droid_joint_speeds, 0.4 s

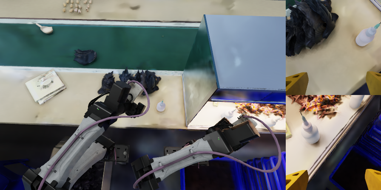R joints -67 27 31 -49 -7 -13, 92 -362 140, 38 -61 -70, -80 -60 9, 67. L joints -28 47 40 -43 5 3, 208 62 151, 52 -38 -76, -55 -83 3, 69. Camera -82 13 810, 44 2 -90, 4 -100 0

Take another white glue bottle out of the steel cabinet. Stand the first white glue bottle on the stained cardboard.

[-0.23, 0.78, 0.07, 0.68, -0.19, -0.08, 0.28, -0.30, -0.03, -0.26, 0.34, -0.08, -0.06, 0.27]
